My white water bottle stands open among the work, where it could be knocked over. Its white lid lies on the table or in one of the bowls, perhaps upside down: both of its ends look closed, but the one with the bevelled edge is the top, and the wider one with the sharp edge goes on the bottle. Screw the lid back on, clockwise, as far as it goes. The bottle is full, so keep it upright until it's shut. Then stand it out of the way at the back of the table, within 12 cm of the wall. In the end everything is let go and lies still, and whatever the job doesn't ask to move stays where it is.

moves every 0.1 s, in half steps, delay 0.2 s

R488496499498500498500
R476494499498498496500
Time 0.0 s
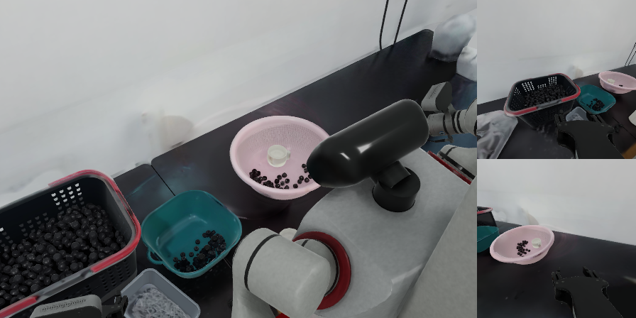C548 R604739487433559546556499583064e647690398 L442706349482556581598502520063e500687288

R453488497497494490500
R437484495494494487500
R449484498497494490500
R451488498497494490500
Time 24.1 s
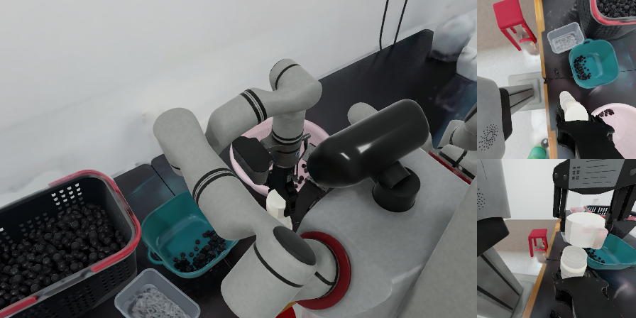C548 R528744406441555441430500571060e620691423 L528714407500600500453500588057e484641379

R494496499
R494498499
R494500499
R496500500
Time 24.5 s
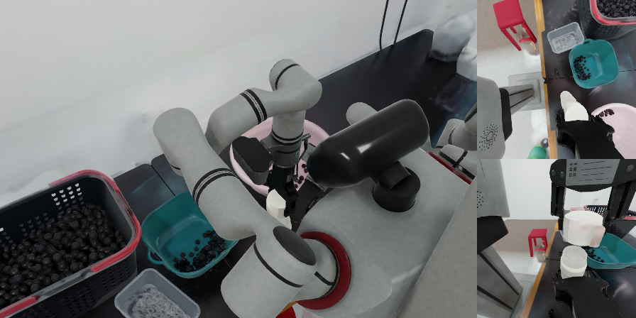C548 R528745406441555441430500571060e619691424 L528714407500600500453500588057e484641379

R496502500
R496504500
R498504502
R498506502
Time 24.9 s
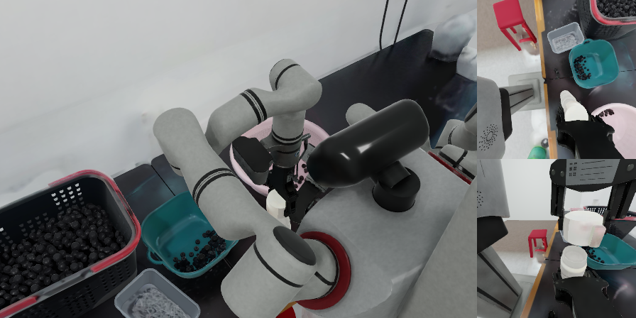C548 R527745406440554441430500571060e619691424 L528714407500600500453500588057e484641379

R498508502
R500510502
R500500500
R500500500500500500490
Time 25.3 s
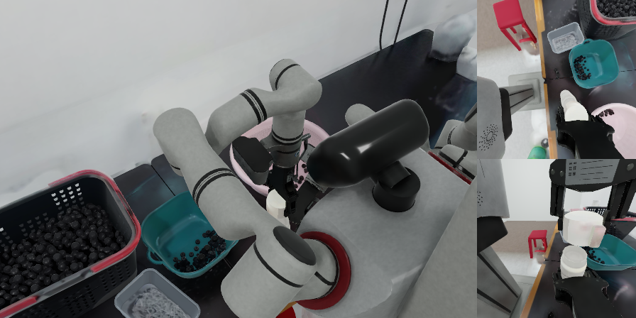C548 R527745406440553441430500571060e619691423 L528714407500600500453500588057e484641379

hold
hold
hold
hold
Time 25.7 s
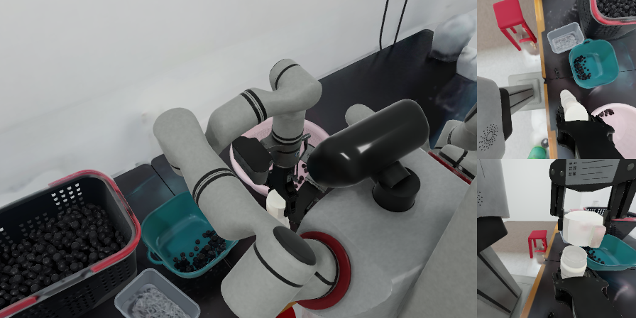C548 R527745406440553441430500571060e619691423 L528714407500600500453500588057e484641379

L500504498
L500508498
L500510498
L500510498
L500512496
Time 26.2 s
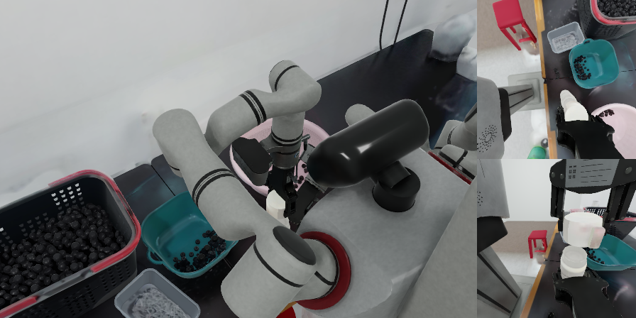C548 R527745406440553441430500571060e619691423 L528715407500600501453500588057e484641379

L500510496
L500510498
L500512498
L500510496
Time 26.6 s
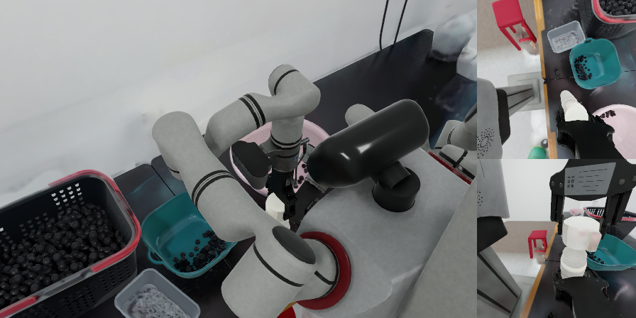C548 R527745406440553441430500571060e619691423 L527717406500600501453500588057e483643379

L502510498
L502512500
L502512498
L500510498
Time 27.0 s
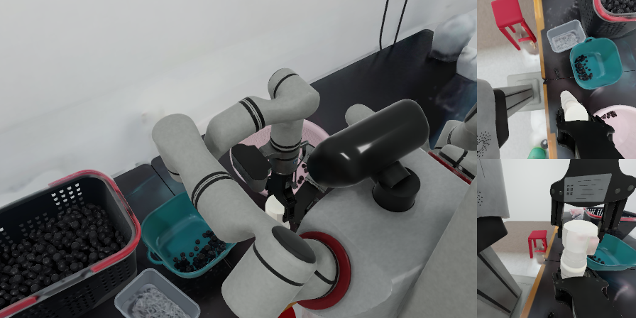C548 R527745406440553441430500571060e619691423 L527719406500600501453500588057e483644379

L500510498
L500512500
L502512500
L502510498
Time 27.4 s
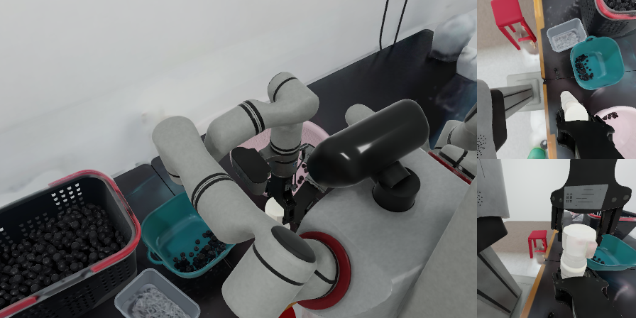C548 R527745406440553441430500571060e619691423 L527721406500600501453500588057e483645378

L500510498
L500512498
L502512498
L502512500
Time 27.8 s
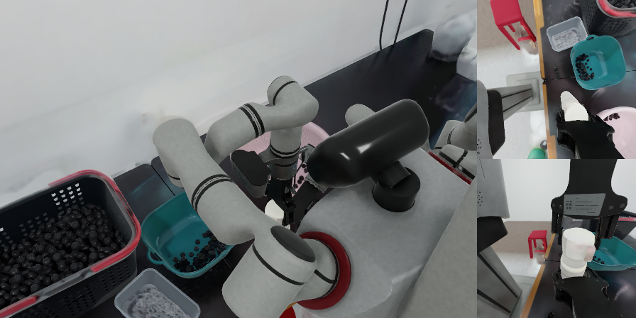C548 R527745406440553441430500571060e619691423 L527723406500600501453500588057e483646378

L502512500
L500512498
L500508498
L500506500
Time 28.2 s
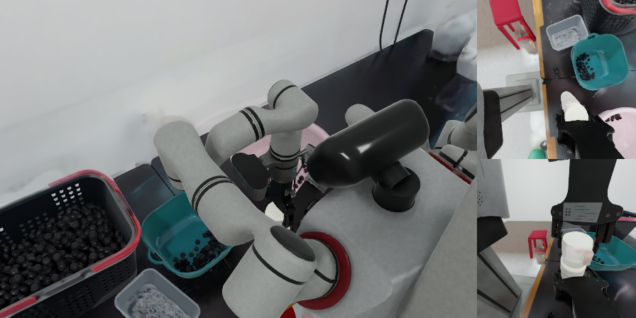C548 R527745406440553441430500571060e619691423 L527725406500600500453500588057e483647378

L500508500
L500512500
L500512500
L500510500
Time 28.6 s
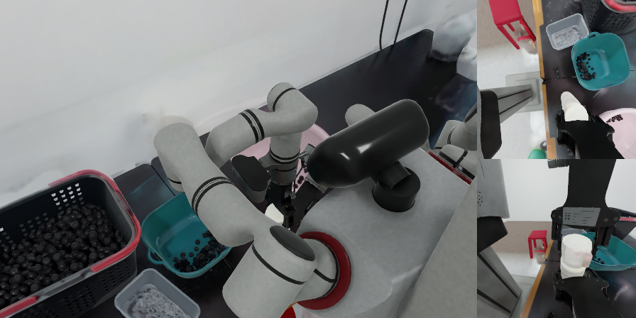C548 R527745406440553441430500571060e619691423 L527726406501600501453500588057e483648378

L500500500
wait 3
L500500500500516500490
L500500500500532500490
L500500500500500500490
L500500500500500500490
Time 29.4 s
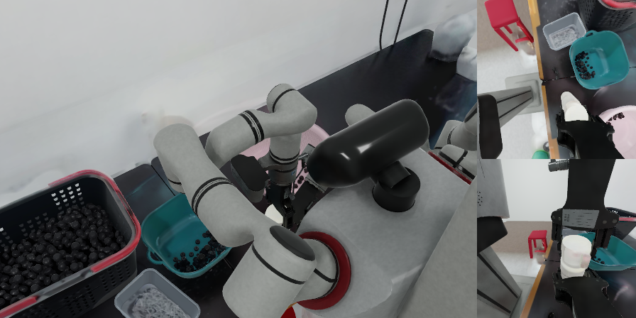C548 R527745406440553441430500571060e619691423 L527726406501600500460500592057e483648378

L500500500500512500490
hold
hold
hold
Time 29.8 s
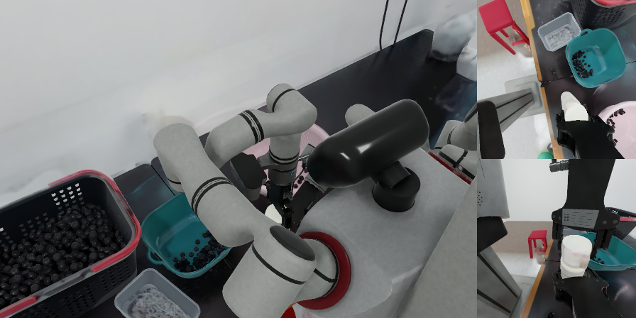C548 R527745406440553441430500571060e619691423 L527726406501600500464500593057e483648378

L500500500500492500490
L500500500500484500490
L500502500500490500490
L500504500
L500506500
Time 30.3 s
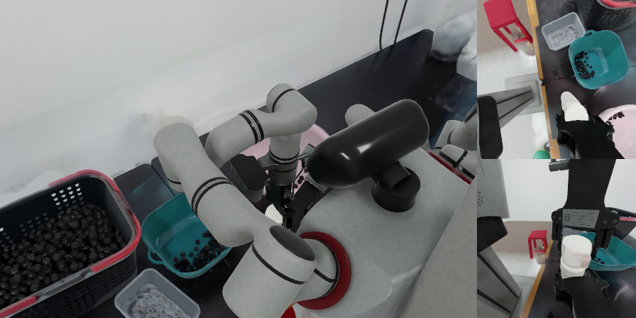C548 R527745406440553441430500571060e619691423 L527726406501600500458500591057e483648378

L500500500
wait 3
L500500500500516500490
L500500500500532500490
L500502500500556500490
L500502500500576500490
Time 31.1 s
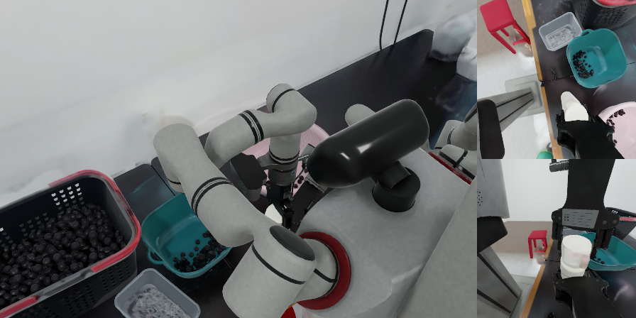C548 R527745406440553441430500571060e619691423 L527726406501600500466500594057e483648378

L500502502502580500490
L500502502502580500490
L500502502502580502490
L500502502502580502490
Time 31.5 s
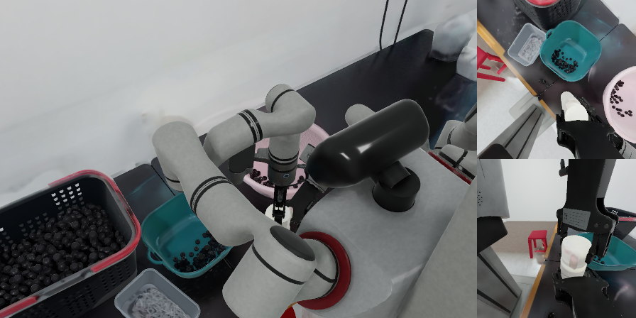C548 R527745406440553441430500571060e619691423 L527727406501600500521500598057e482647377

L500502502500580500490
L500502502500580500490
L500502504502580500490
L500500502502580500490
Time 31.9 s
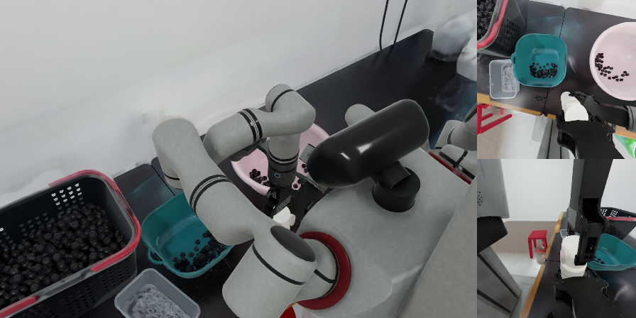C548 R527745406440553441430500571060e619691423 L527727406501600500575500567057e482646378

L500500502502580500490
L502500504502580500490
L502500504502580500490
L502500504502580500490
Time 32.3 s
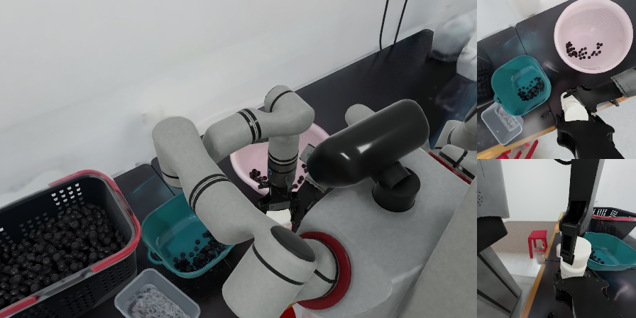C548 R527745406440553441430500571060e619691423 L527727406501600500599499510057e482645377

L500500500500500500490
L500500500500500500490
L500500500500524500490
L500500500500508500490
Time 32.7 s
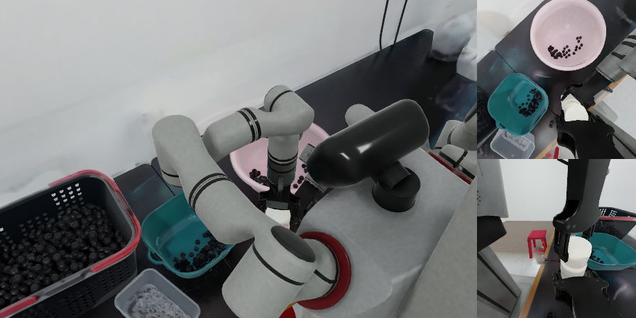C548 R527745406439553441430500572061e619691423 L527727406501600501598499479058e482644378

hold
hold
L500500500500492500490
L500500500500484500490
L500502500500490500490
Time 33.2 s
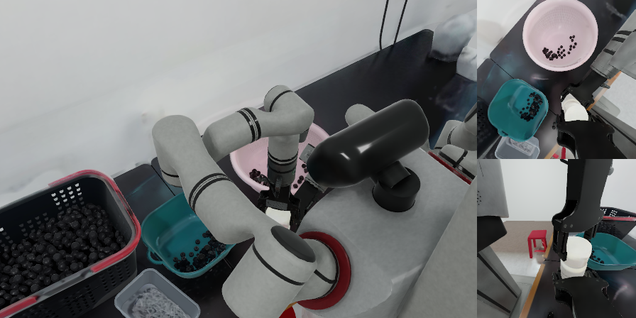C548 R527745406439553441430500571061e619691423 L527727406501600501596499474058e482644377

L500504502
L498506502
L498506502
L500506502
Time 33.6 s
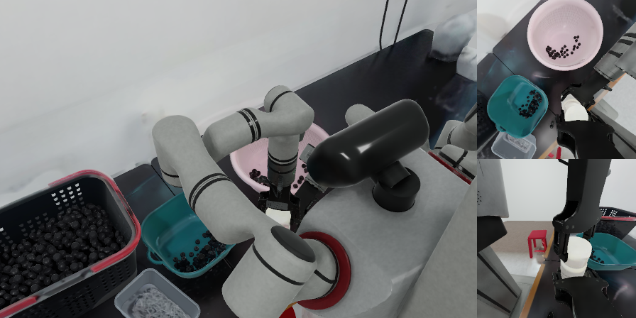C548 R527745406439553441430500571061e619691423 L527728406501600501598499479058e482644377

L500506502
L500500500
hold
hold
hold
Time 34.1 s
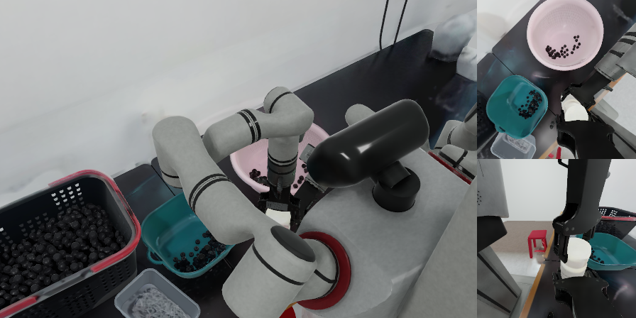C548 R527745406440553441430500571061e619691423 L527728406501600501598499479058e482644377

hold
L500500500500528500490
L500500500500556500490
L500500500500574500490
L500500500500586500490
L500500500500580500490
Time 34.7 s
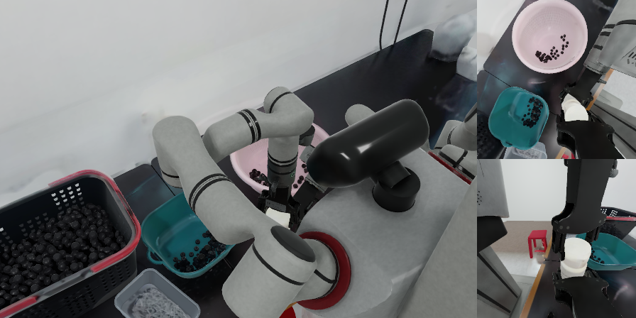C548 R527745406440553441430500571061e619691423 L527728406501600500587499451058e482644377

L500500500502572500490
L500500500502558500490
L500500502500544500490
L500500502500538500490
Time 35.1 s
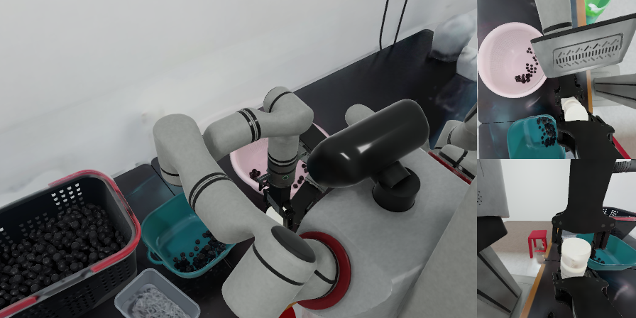C548 R527745406440553441430500571061e619691423 L527728406501600501546500411058e482643378

L502500500500534500490
L500500500500500500490
L500500500500500500490
L500500500500508500490
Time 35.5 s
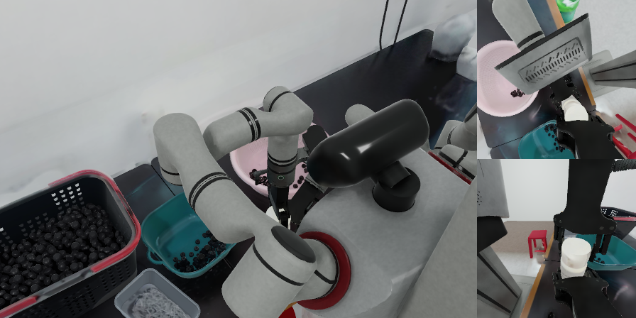C548 R527745406440553441430500571061e619691423 L527728406501600500524500403058e482643378

hold
hold
hold
L500500500500510500490
